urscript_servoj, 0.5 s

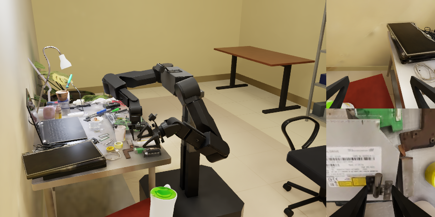R joints -82 4 109 -113 -83 -28 62, 384 93 36, 2 18 -98, 99 -11 0, 38. L joints -17 -32 41 131 51 -3 -60, 431 411 174, 93 -1 -37, 0 -100 3, 99. Torso joints 140. Base. Camera 741 1657 806, -30 -89 -34, -95 31 0
servoj([-1.4374, 0.0687, 1.9068, -1.9719, -1.4494, -0.4840, 1.0906]) # right
rq_move(159) # right
servoj([-0.2900, -0.5628, 0.7092, 2.2831, 0.8917, -0.0488, -1.0448]) # left
rq_move(2) # left
set_torso([0.140])
set_base([0.000, 0.000, 0.0000])

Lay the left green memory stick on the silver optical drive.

rq_move(130) # right
set_base([0.000, 0.000, 0.0005])
